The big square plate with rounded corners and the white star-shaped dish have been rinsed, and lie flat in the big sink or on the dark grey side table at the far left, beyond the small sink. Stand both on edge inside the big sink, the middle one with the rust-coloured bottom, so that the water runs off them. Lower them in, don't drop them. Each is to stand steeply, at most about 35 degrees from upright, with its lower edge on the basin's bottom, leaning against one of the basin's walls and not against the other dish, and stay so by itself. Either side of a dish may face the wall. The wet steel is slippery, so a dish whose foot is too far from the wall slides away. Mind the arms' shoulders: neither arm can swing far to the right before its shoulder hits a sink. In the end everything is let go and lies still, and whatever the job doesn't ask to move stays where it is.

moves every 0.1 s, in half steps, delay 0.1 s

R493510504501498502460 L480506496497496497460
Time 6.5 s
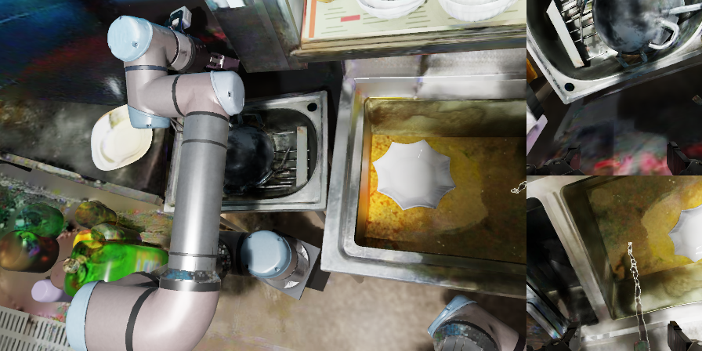C563 R591674315521588542410501543088 L416675399519589542409499541088

R487520511499494504460 L460514492496492493460
R471542522499490509460 L413530484489480487460
R458560532498484513490 L371544476485472480490
R441588544498478520461 L331558470479464475473
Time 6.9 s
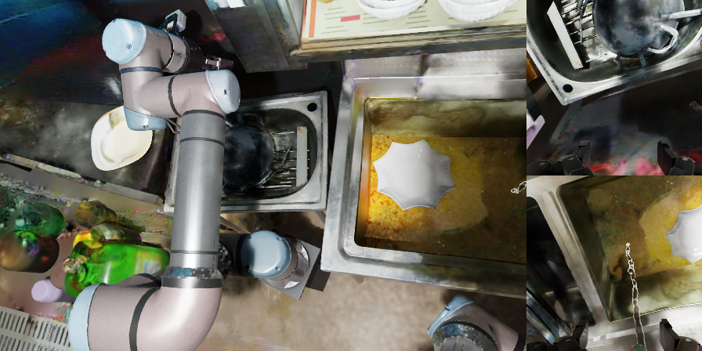C563 R589677316518589542409499541059 L409677398520589541407504537056

R429608552500474525477 L304568466476458470489
R422626557499472530489 L287572465474456466500
R416638560500472534489 L277576465474454464500
R416646558499472536500 L273578466474456464500
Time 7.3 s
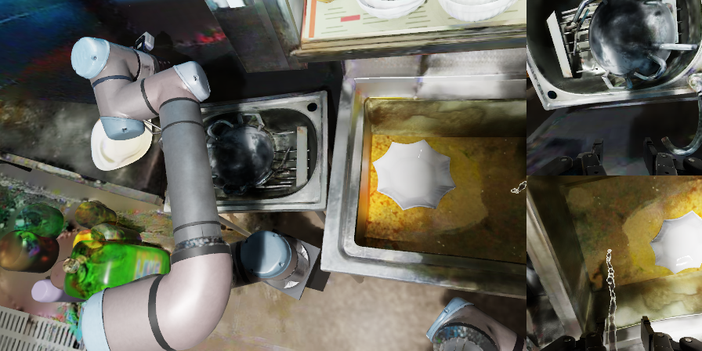C563 R580690323504590543405490531036 L386686394524590535404519519045

R418650558501472535500 L269578467476458464500
R418654553501472537500 L269578467478462465500
R422656550503472537500 L268580470479464467500
R422658546504472539500 L267580468481468468500
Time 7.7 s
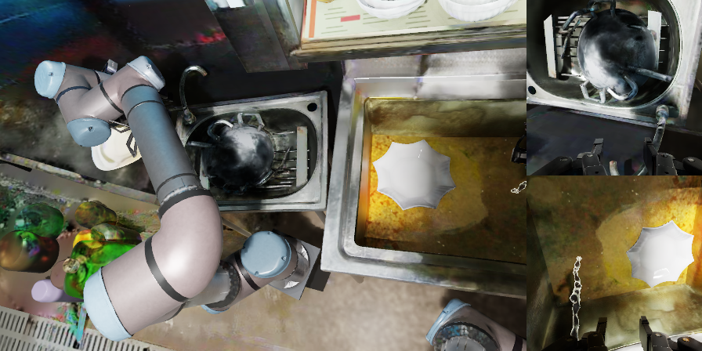C563 R571708330485589542405475520036 L358695390532590531406534500045

R424660543505474541500 L267582468484472469500
R425660541502476546500 L269582467485476473500
R426660538499478551500 L268582465488478475500
R433658538494482554500 L268582465490480476500
